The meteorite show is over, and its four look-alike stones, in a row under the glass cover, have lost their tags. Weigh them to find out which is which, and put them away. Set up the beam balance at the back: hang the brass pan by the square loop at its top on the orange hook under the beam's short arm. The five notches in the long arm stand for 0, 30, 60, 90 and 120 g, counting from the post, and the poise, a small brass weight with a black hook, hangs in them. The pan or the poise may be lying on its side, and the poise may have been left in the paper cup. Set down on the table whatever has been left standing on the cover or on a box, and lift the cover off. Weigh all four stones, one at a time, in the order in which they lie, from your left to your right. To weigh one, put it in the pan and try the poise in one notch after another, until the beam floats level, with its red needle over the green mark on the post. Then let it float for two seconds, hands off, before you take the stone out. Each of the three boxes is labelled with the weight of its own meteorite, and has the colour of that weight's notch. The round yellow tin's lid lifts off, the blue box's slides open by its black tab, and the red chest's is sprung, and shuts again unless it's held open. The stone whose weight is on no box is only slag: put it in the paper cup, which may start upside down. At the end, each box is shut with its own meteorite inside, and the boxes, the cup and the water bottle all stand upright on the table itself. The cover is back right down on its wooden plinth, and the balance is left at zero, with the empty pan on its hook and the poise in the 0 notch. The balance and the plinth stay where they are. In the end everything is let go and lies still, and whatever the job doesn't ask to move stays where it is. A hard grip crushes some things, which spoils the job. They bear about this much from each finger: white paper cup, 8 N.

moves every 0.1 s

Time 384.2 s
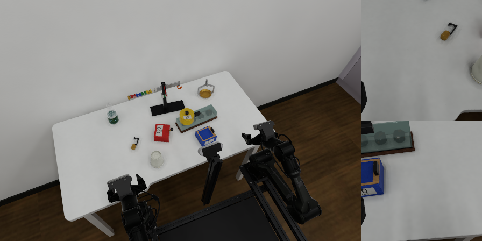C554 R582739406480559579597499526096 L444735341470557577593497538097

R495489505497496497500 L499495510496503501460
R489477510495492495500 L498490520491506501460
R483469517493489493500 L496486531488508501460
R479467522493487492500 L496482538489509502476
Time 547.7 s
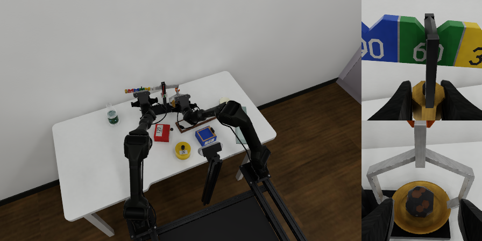C554 R497770481484545588598495520050 L448758477477528593597499524022

L500500500500500500493
L500499500500500500493
L500491500
L500482500
L500483500
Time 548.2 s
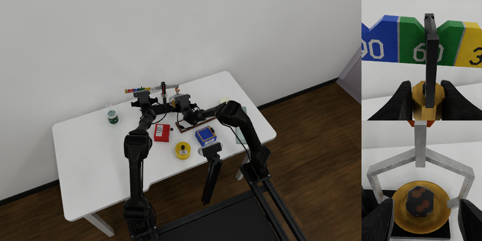C554 R497770481484545588598495520050 L448758477477530593597500524022

L500483500
L492485498
L484484496
L478483494503500500490
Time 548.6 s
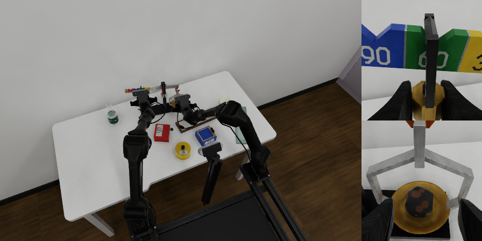C554 R497770481484545588598495520050 L446756477478531593597500523022

L474485493503499500490
L479488494503498500490
L488490496
L497494498
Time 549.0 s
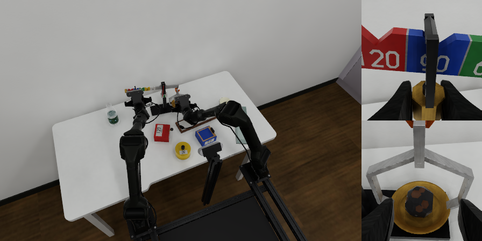C554 R497770481484545588598495520050 L440755476476530592597499525022

L501496499
L501499499
L501501499
L500502499
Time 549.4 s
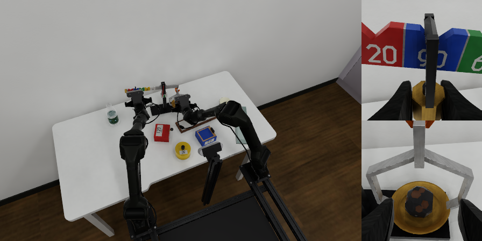C554 R497770481484545588598495520050 L440756476477530593597499525022

L500505499
L501508500
L501512500
L502515500
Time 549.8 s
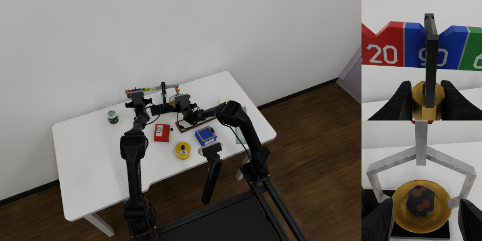C554 R497770481484545588598495520050 L440758476476529593597499525022

L503515500
L502511499
L502506499
L502502499501500500519
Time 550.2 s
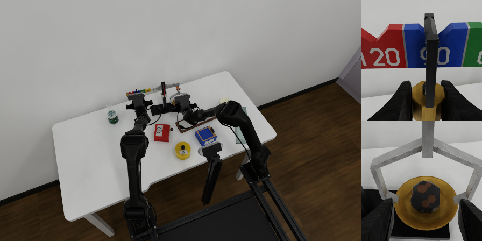C554 R497770481484545588598495520050 L440761476476529593597499525024

L501501499501500500519
L501501499501500500513
hold
hold
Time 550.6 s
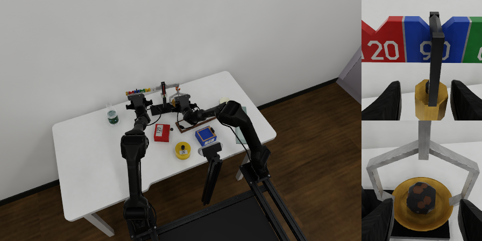C554 R497770481484545588598495520050 L440761476476528593597499525039

L502501499
hold
L504499492
L505497487
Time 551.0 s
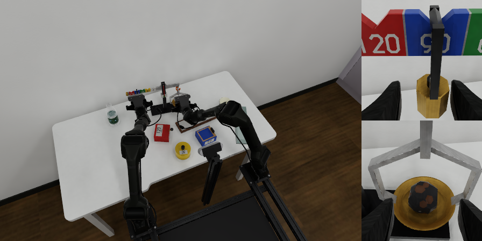C554 R497770481484545588598495520050 L441763474476529593597499525039

L506494484
L504488488
L503484490
L503486491
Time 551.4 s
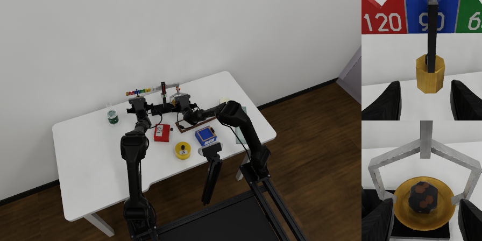C554 R497770481484545588598495520050 L442763470476530592597499525039

L503487491
L503488492
L503488492
L503488492
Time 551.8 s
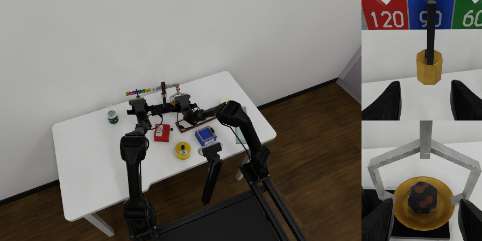C554 R497770481484545588598495520050 L442762467476530592597499525039

L502489494
L501489497
L501490499
L501490500
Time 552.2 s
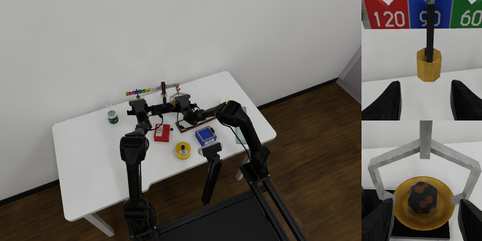C554 R497770481484545588598495520050 L443761466476530592597499525039

L501491500
L500491500
L500492500
L500495500
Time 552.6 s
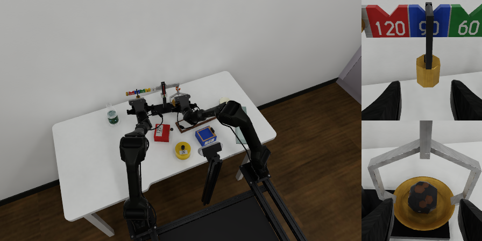C554 R497770481484545588598495520050 L443759466476528593597499525039

hold
hold
hold
hold
R504494488499498500475
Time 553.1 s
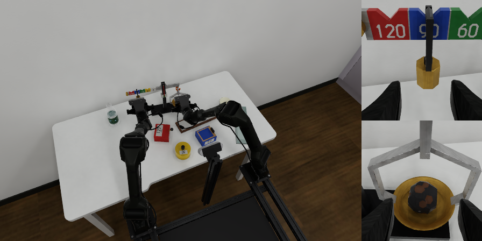C554 R497770480484545588598495520044 L443759466476528593597499525039

R508487475497496499475
R512482466496495499486
R514481463496494500500
R516483464495493499500
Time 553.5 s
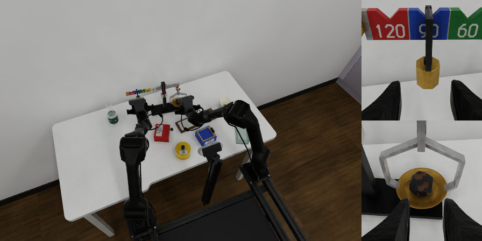C554 R502763470481547586597496524025 L443759466476528593597499525039

R519486464495493499500
R521488464494493499500
R522491465494493499500
R524494465494493499500
